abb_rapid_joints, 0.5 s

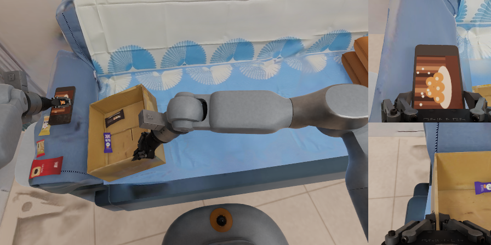R joints 30 88 -71 80 81 -41 -23, 408 304 171, -10 61 -78, 100 7 -7, 5. L joints 116 44 -36 -58 -128 29 20, 664 579 187, 56 1 -83, 3 -100 1, 76. Camera 156 161 843, 48 -6 -87, -13 -99 0
T_ROB_R: MoveAbsJ [29.7,88.4,-70.6,80.0,81.1,-40.6,-23.3], vmax, fine, tool0;
T_ROB_R: g_MoveTo 5.2;
T_ROB_L: MoveAbsJ [116.1,43.9,-35.9,-58.2,-128.1,29.4,19.6], vmax, fine, tool0;
T_ROB_L: g_MoveTo 76.4;

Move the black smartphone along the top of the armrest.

T_ROB_R: MoveAbsJ [33.1,88.1,-73.6,86.3,89.7,-38.7,-15.0], vmax, fine, tool0;
T_ROB_R: g_MoveTo 0.0;
T_ROB_L: MoveAbsJ [137.9,52.1,-42.1,-27.6,-132.4,37.0,30.7], vmax, fine, tool0;
T_ROB_L: g_MoveTo 66.4;
